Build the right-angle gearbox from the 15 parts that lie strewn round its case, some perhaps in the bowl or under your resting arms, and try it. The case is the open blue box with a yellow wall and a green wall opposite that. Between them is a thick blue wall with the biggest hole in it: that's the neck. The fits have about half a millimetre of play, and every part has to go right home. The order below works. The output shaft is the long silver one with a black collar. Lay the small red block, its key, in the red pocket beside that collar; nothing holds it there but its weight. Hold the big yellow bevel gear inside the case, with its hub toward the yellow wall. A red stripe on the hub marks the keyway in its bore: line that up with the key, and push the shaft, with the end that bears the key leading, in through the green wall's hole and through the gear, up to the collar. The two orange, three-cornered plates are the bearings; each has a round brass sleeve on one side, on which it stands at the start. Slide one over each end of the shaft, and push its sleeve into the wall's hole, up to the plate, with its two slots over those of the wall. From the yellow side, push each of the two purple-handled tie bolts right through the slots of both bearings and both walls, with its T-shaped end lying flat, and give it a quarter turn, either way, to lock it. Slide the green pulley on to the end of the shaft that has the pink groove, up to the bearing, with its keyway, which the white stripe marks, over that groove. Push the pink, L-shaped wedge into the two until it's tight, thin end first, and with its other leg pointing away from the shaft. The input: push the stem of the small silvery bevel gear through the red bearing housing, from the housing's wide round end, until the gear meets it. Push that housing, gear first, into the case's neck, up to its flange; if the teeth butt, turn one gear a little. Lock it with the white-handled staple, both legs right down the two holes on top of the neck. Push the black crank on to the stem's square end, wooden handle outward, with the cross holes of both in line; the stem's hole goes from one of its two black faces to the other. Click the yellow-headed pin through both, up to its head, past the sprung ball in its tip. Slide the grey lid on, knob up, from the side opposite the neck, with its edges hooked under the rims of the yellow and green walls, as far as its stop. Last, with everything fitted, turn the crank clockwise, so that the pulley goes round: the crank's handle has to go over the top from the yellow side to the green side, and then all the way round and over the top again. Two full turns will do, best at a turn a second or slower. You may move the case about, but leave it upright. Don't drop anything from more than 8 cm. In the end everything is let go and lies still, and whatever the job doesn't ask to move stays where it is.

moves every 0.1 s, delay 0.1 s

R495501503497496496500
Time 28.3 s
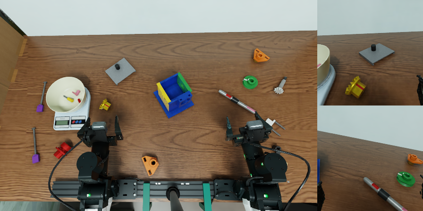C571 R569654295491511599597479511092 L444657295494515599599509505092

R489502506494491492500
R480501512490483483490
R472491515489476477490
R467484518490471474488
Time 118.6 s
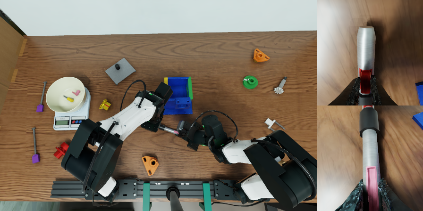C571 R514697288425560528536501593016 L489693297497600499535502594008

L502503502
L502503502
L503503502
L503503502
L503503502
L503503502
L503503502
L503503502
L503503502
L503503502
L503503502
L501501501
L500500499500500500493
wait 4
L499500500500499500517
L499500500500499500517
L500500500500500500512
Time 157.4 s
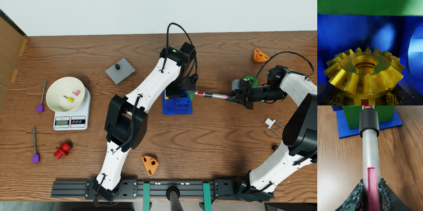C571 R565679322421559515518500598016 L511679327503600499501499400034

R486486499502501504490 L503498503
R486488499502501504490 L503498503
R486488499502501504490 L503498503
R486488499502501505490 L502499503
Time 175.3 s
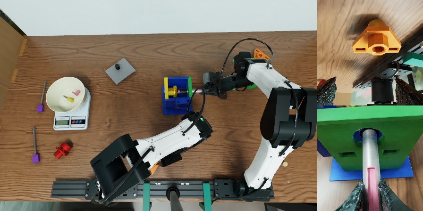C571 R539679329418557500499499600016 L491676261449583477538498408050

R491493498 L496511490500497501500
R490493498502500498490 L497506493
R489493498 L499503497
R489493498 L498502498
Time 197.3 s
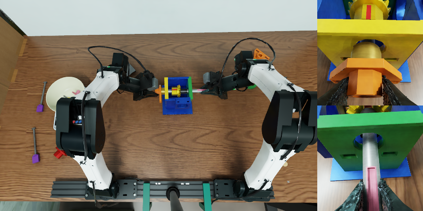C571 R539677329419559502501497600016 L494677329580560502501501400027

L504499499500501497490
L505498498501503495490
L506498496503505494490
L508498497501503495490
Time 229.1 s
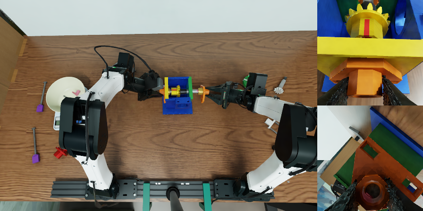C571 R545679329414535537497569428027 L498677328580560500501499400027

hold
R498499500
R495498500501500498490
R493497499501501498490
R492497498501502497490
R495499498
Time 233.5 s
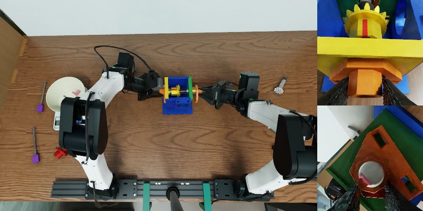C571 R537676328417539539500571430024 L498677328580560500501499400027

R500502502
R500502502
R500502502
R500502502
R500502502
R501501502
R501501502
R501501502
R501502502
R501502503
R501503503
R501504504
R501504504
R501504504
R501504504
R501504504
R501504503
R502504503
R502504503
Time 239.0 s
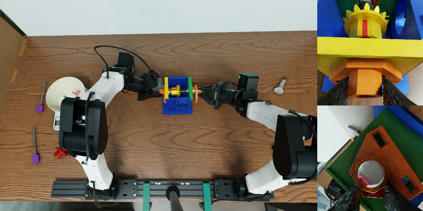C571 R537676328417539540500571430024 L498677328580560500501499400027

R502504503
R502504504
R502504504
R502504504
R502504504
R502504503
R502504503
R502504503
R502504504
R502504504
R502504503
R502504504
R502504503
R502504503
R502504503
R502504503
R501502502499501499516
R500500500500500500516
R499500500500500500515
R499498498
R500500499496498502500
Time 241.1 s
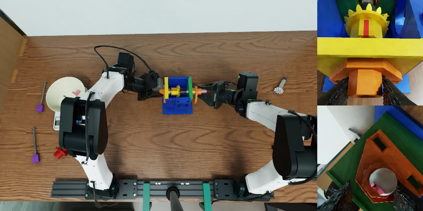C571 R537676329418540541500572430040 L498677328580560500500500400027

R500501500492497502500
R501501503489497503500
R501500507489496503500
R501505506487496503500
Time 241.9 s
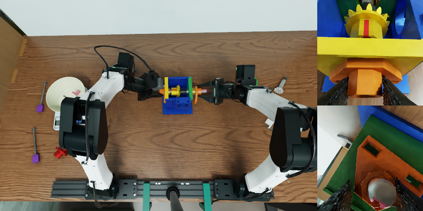C571 R536678330418549529503555416040 L498677328580560500501500400027

R501502500498498504500
R501502500498498504500
R501502500498498504500
R501502500498498504500
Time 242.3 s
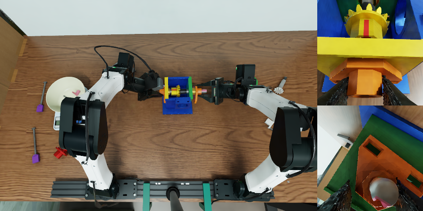C571 R536678330418549529503555417040 L498677328580560500501499400027

R501502500498498504500
R501502500497498504500
R501502500497498504500
R501502500498499504500
R502501500499499504500
R502501500499499504500
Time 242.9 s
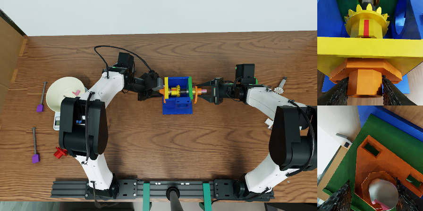C571 R536678330417548528503554416040 L498677328580560500501499400027

R502501500499499504500
R502501500499499503500
R502501500499499503500
R502501500499499503500
R502501500499499503500
R502501500499499503500
R502501500499500503500
R502501500498500503500
R502502500498500503500
R502502500498500503500
R502502500498500503500
R502502500498500503500
R503502500498500503494
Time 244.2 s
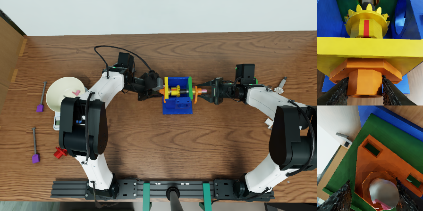C571 R536678330417548528504555416040 L498677328580560500501499400027

R503501500498500503494
R503500500499500502463
R502500501500500502464
R502500501500500502465
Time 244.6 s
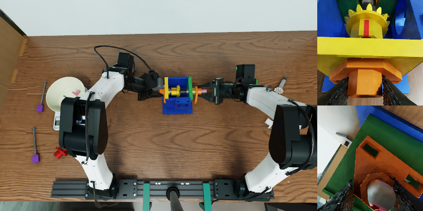C571 R537678330416547527503554416036 L498677328580560500501499400027

R502500500499500501465
hold
hold
hold
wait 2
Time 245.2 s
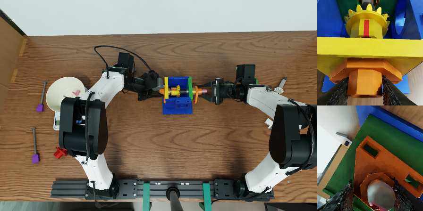C571 R537678330416547527502553415036 L498677328580560500501499400027

hold
hold
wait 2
R500499501500500501514
R500499501500500500505
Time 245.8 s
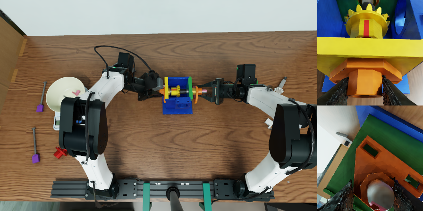C571 R537678330416546527502553415037 L498677328580560500501499400027

hold
hold
hold
hold
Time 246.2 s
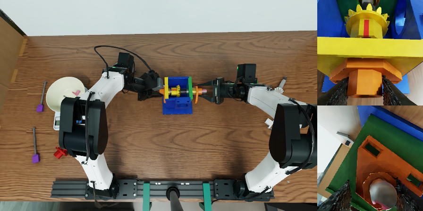C571 R537678330415546527502553415041 L498677328580560500501499400027

hold
R501501499
R503501499
R503501500
R503500501
hold
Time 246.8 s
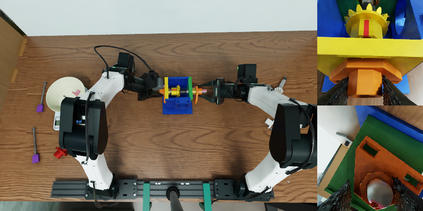C571 R538678330415546527502553415041 L498677328580560500501499400027

hold
hold
R501501500501500500460
R500500500501500500460
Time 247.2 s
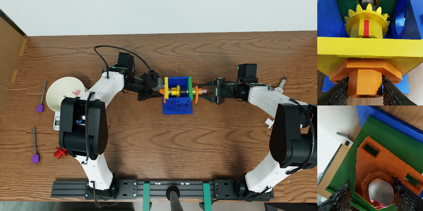C571 R538678330416546527502553415034 L498677328580560500501499400027

R500500500501500500474
R500500500500500500474
R500500500500500500474
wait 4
R500498500504501499490
R500497499507502498490
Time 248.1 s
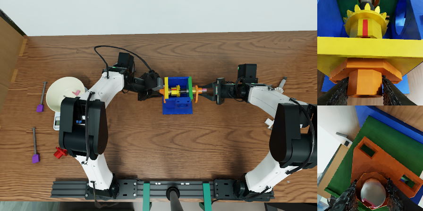C571 R538678330415546527503554416027 L498677328580560500501499400027

R499496496509503497490
R499495495509504495490
R499494494508505494490
R500492494508505494490
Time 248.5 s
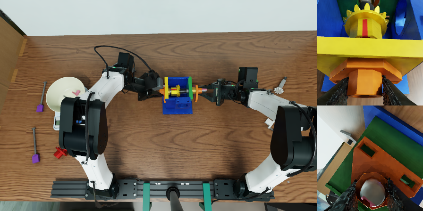C571 R538678330416544532502562421027 L498677328580560500501499400027

R499493495506504495490
R499494496503503497490
R499495497502502498490
R499496497501502498490
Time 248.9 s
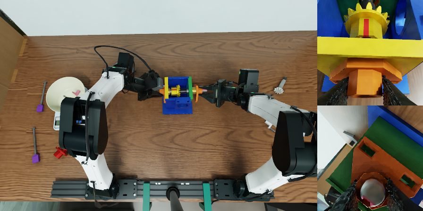C571 R538677329418544536502565424027 L498677328580560500501499400027

R499496497502502498490
R499495497502502497490
R499496497501502498490
R499495497501502498490
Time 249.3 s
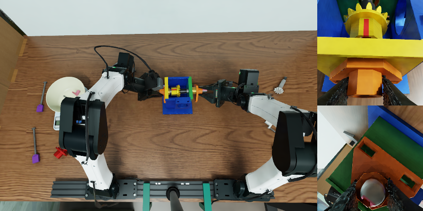C571 R538677329418544536502565424027 L498677328580560500501499400027

R499495497501502497490
R499495497501502497490
R499495497502502498490
R499495497501502498490
R499495497501502498490
R499495497501502497490
R499495497501502497490
R499495497502502498490
R499495497501502498490
R499495497501502498490
R499495497501502497490
R499495497501502497490
R499495497502502497490
R499495497501502498490
R499495497501502498490
R499495497501502498490
R499495497501502497490
R498494496502502497490
R498493495502503496490
R498492494501504495490
R498492494501504494490
R497493494501503495490
R496494495501503496490
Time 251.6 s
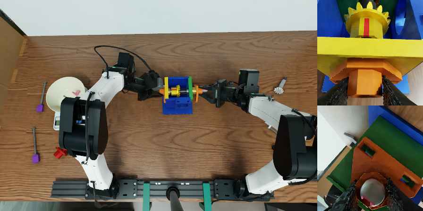C571 R538676329420547538502565424027 L498677328580560500501499400027

R494494495502502496490
R493494495502502497490
R492494496502501497490
R490494496
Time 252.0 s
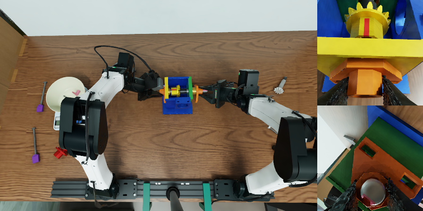C571 R538676329421548539502565424027 L498677328580560500501499400027

R488495496
R487494496502500499490
R486495495
R485496495501498501490
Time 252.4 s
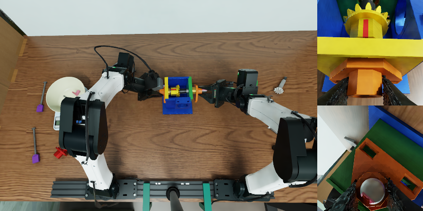C571 R538677329422549540502565424027 L498677328580560500501499400027

R500500500500500500490
R500500500
hold
R498499500
R495497498501498501490
R492496496502496503490
R490494495503495504490
R487492493503494505490
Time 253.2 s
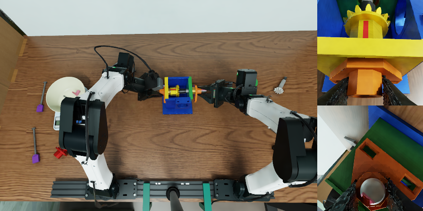C571 R537677329422549540502565424027 L498677328580560500501499400027

R486490492504493506490
R484489490504492506490
R484489490504492506490
R485489490503492506490
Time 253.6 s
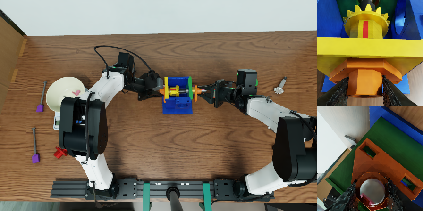C571 R537677329422548540502566425027 L498677328580560500501499400027

R485490490503492506490
R485489491503493506490
R485489491503493506490
R485490491503493506490
R485490491503493506490
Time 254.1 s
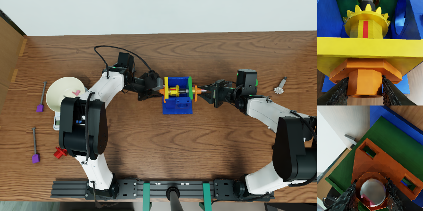C571 R537677329421547540502567426027 L498677328580560500501499400027

R485489491502493506490
R485489491502493506490
R485489491502493506490
R484491488501493506490
R483492486501492506490
R483492485500492506490
R482493482499492507490
R481495480499491507490
R480495479498491507490
R480495479498491507490
R481495479498491507490
R481495479498491507490
R480494480499491507490
R480494480499491507490
R481494480498491507490
R481495480498491507490
R481494480499491507490
R481493482499491507490
R482491484500492506490
R482490486501492506490
R483488488502493506490
R483488488502493506490
R483489487502493506490
R483488487502493506490
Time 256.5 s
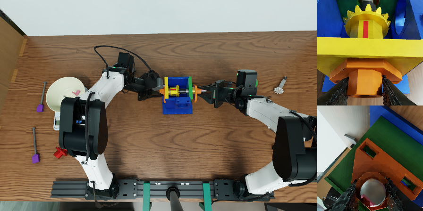C571 R537677329421547540502567426027 L498677328580560500501499400027

R483489487501493506490
R483488487501493506490
R483488487501493506490
R483488487501493506490
R483488487501493506490
R483489486501492506509
R482489485500492506500
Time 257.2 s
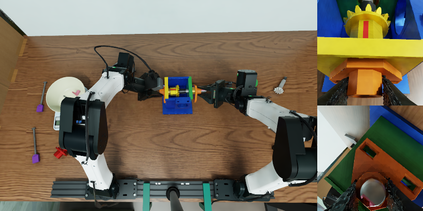C571 R537677329421547540502567426027 L498677328580560500501499400027

R482489483500492507500
R483490483499492507500
R484491483499493506500
R485490484500493506500
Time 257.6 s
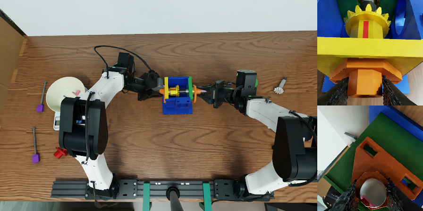C571 R536676329420546539502567425027 L498677328580560500501499400027

R485490484500493506500
R485491484500492505500
R485491484500492505500
R485490484500492505500
R485490484500492505500
R485490485500493505500
R487490487501494505500
R488489490502494504500
R488490490502495504500
R487489490500496505500
R485490490498497506500
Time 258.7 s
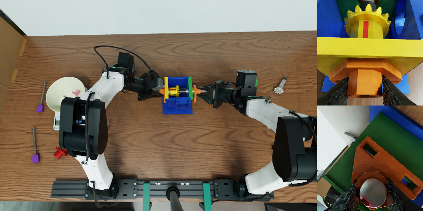C571 R536676329420545539501566425027 L498677328580560500501499400027

R484490490501495504500
R482490490504494503500
R500500500500500500500
R500500500500500500500
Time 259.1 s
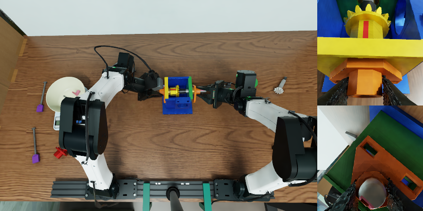C571 R536676329420545539500566425027 L498677328580560500501499400027

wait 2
R496499498500499501500
R494498496500498501500
R493498496499497502500
R491498495498497502500
R489498494498497503500
R488497494499497503500
R486498494500496502500
R485498493502495502500
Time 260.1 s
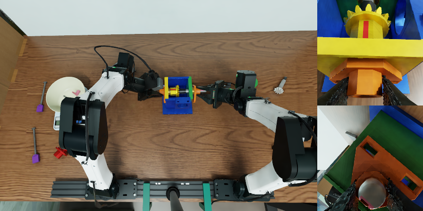C571 R536676329420544540500566425027 L498677328580560500501499400027

R484498493503495501500
R482498493502495501500
R482498493500496502500
R481498493500496502500
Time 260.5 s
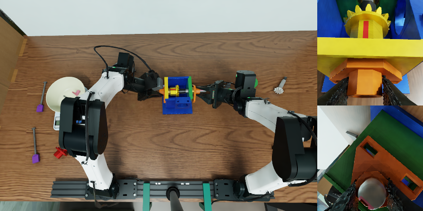C571 R535676329420544540500567426027 L498677328580560500501499400027

R480498492500496502500
R483499492499496502500
R490499493499497502500
R492499493499497503500
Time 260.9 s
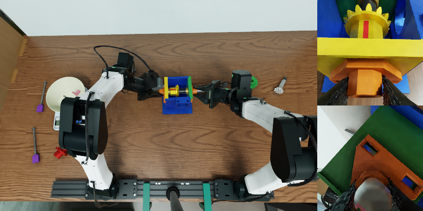C571 R532676329419544539501568427027 L498677328580560501501499400027

R492499493499497502500
R493499493499497502500
R493499493500497502500
R493499493500497502500
R493499493499497502500
R492499493501497502500
R491500493503497502500
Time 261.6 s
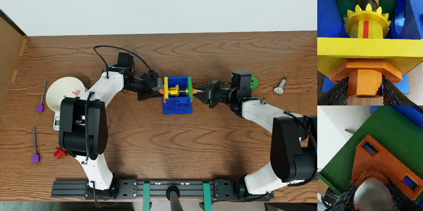C571 R532676329419544539501568427027 L498677328580560501501499400027

R491500493504497502500
R490501493504497502500
R490501493503497502500
R490501493501497502500
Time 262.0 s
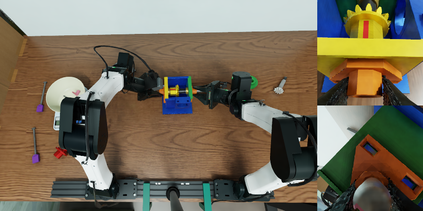C571 R532676329419541542500572430027 L498677328580560501501499400027

R490501493500497502500
R490501493500497501500
R490501493499497501500
R490501493499497501500
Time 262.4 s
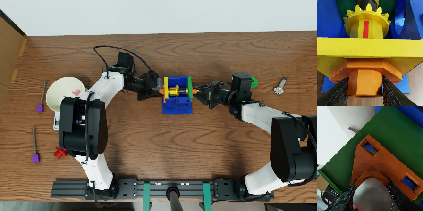C571 R532676329419541542500572431027 L498677328580560501501499400027

R490500493499497501500
R490501493499497501500
R492500494 L501500500500500500514
R494500496500498501500 L501500500500500500509
R495499497 L500500500500500500518
R497499498500499500500 L497502501500499501509
R497499498 L496502501500499502505
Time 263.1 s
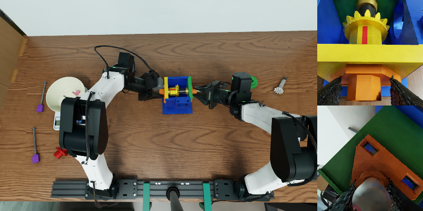C571 R532676329419541542500572431027 L499676328581558500500499400043

R497499498 L495502500
R497499498 L486499500
R497499498 L476496500
R497499498 L468489502
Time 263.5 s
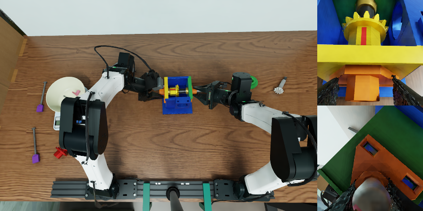C571 R532676329419541542500572431027 L499675326582557497500496400045

R497499498 L461484506504499503500
R497499498 L463474508506498504500
R497499498 L470467507507498504500
R497499498 L476462506507497505500
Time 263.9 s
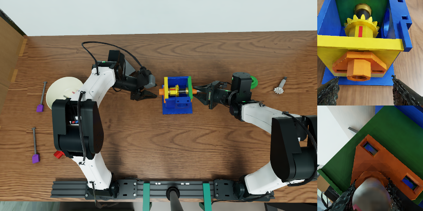C571 R532676329419541542500572431027 L492667327583556498501495400045

R497499498 L471464504506494505500
R497499498 L464468503504491506500
R497499498 L458472502502489506500
R497499498 L466483503502491506500
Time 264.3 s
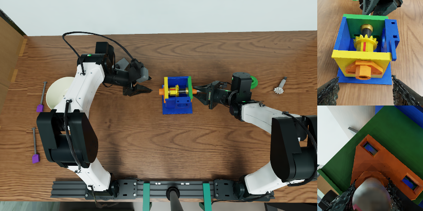C571 R532676329419541542500572431027 L486653327583555505507498400045

R497499498 L463488502501490506505
R498499499 L457491499499488506505
R497499498 L448489499499484506500
R497499498 L458492500500487506500
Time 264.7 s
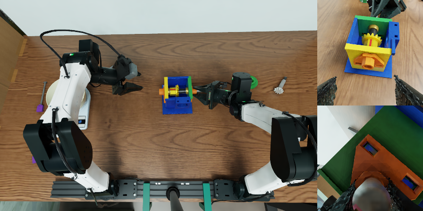C571 R532676329419541542500572431027 L478647327583555512515500401050

R497499498 L458496497499487506500
R497499498 L454501494496485505500
R498499499 L445502493496482505500
R498499498 L456506492495486504500
